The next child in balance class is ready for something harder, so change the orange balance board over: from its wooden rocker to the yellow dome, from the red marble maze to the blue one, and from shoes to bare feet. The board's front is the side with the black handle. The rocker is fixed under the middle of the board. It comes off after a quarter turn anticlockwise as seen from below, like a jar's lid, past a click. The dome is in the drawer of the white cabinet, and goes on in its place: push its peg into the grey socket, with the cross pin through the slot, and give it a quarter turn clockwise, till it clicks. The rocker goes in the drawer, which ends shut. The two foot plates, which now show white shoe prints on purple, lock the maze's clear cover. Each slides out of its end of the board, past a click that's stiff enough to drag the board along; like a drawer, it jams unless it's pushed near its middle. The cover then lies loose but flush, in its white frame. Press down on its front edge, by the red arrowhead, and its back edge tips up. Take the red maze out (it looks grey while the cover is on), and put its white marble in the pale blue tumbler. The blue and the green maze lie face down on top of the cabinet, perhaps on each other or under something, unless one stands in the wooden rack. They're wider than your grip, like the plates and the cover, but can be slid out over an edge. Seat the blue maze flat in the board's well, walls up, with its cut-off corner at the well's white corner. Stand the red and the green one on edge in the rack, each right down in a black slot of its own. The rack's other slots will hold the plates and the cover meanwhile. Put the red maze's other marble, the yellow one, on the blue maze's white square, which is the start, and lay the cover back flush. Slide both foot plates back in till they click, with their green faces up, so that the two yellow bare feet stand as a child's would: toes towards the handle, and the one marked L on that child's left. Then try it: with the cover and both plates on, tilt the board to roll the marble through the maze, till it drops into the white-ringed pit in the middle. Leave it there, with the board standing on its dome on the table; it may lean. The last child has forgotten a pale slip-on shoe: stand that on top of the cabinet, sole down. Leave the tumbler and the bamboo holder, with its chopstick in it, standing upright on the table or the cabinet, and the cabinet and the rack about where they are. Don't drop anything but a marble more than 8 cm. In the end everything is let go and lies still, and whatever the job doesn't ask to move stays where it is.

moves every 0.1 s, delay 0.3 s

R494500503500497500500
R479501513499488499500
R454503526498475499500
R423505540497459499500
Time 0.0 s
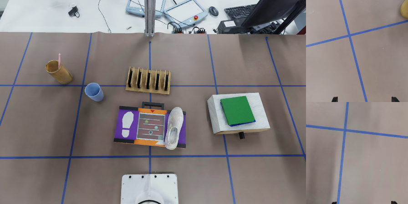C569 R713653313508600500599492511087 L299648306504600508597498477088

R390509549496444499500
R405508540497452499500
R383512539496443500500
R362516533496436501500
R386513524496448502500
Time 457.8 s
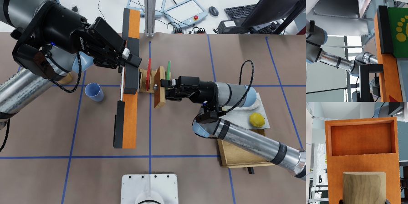C569 R505603301402480499520402498066 L494568297591530470472595509016

R534544490450510477490
R540546488446513476490
R546547485444517476490
R552547482442520476490
R557546479442524476490
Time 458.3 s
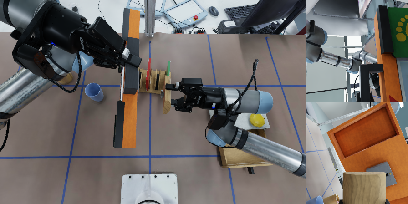C569 R510613300400499508503406533066 L494568297591530470472595509016

R561543476444526477490
R564539474446529478490
R565534472450530479490
R564528471454530480490
R561523472459530482490
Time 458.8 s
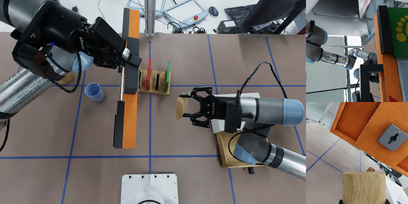C569 R527628295409536518495446584066 L494568297591530470472595509016

R556518474464528484490
R549514476470525486490
R540510480476520489490
R530506485483515492490
R519503490489509495490
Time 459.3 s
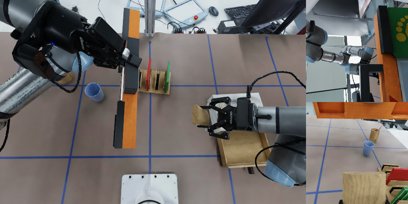C569 R545636288423561520514486598066 L494568297591530470472595509016

R511502493494505497490
R505501496497503498490
R502500498
hold
hold
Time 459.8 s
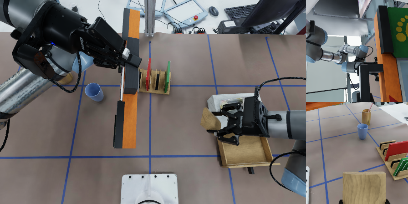C569 R555639283433572519530503595066 L494568297591530470472595509016

hold
R502503499499501499490
R509510498495505497490
R521521497490511494490
R535533494483518491490
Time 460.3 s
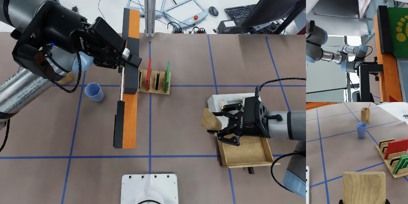C569 R555639283435573519532504595066 L494568297591530470472595509016

R551544491478526487490
R565553487473533483490
R579558482471540480490
R590560478470545478490
R598558474471548476490
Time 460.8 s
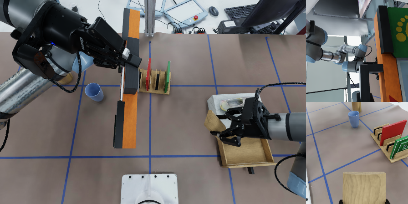C569 R563646282443580518545512588066 L494568297591530470472595509016

R602553471473550475490
R602546469476549474490
R597538468480547475490
R588530470484542477490
R575522474488535480490
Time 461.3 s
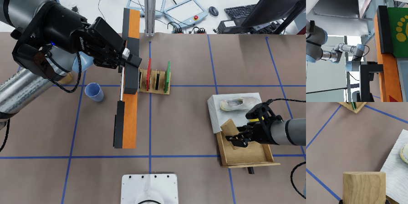C569 R589663276471595511583519553066 L494568297591530470472595509016

R556515480492526485490
R537509487495517490490
R521505492497510495490
R511503496499505497490
R505501498
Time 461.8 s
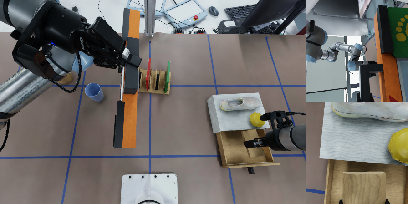C569 R614672268496600502599504513066 L494568297591530470472595509016

R502501499
hold
hold
hold
R500506501
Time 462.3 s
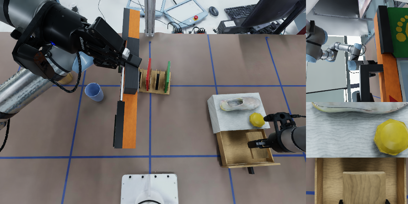C569 R618673266500600501600500507066 L494568297591530470472595509016

R500512501
R500517501
R499521501
R499523501
R499523501
R499524501
R499524500
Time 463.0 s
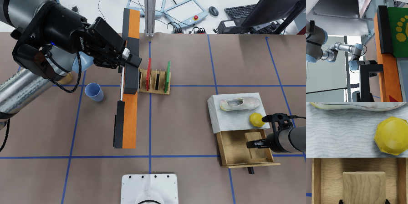C569 R618676266500600501600500507066 L494568297591530470472595509016

R499524500
R499523500
R499522501
R499521501
R499519501
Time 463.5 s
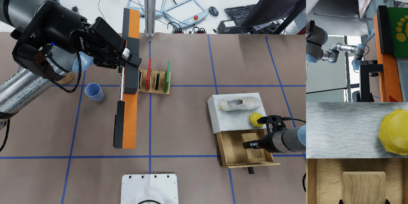C569 R618683266500600501600500507066 L494568297591530470472595509016

R499517500
R499515500
R499514500
R499513500
R499512501
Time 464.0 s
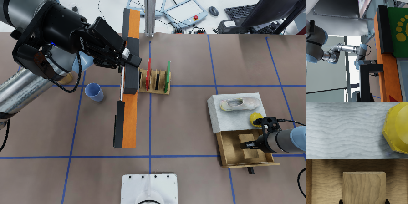C569 R618689266500600501600500507066 L494568297591530470472595509016

R499511501
R499509501
R499508501
R498508500
R498507500
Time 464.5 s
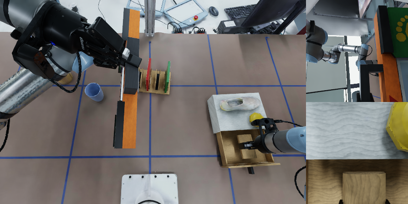C569 R618693266500600501600500507066 L494568297591530470472595509016

R499507500
R499506500
R499506501
R499505501
R499505501
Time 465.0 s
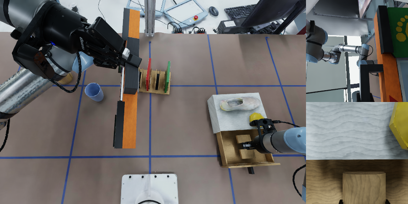C569 R618695266500600501600500507066 L494568297591530470472595509016

R499505501
R499505500
R499505500
R499505500
R499505500
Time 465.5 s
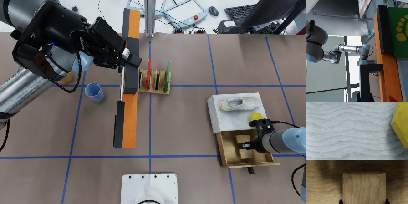C569 R618696267500600501600500507066 L494568297591530470472595509016

R499505501
R499505501
R499504501
R498503501
R498502500
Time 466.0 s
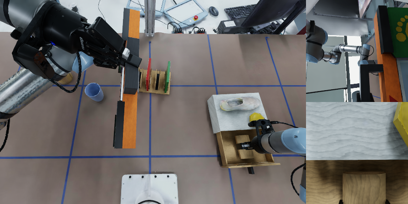C569 R618698266500600501600500507066 L494568297591530470472595509016

R498501500
hold
R499500500499500501514
R500500500499500501510
R500500500499500500510
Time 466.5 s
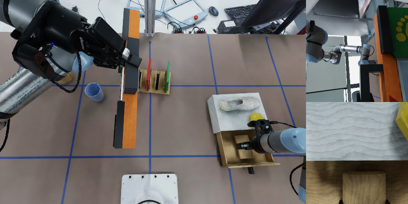C569 R618699267500600501600500507066 L494568297591530470472595509016

R501499501500500500510
R501499501500500500510
hold
hold
hold
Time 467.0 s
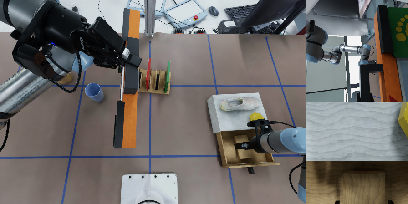C569 R618699266500600500600500507078 L494568297591530470472595509016

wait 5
R499478497501500500500
R499456495502500500500
R500455490505500500500
R500460486507500500500
R501471483508500500500
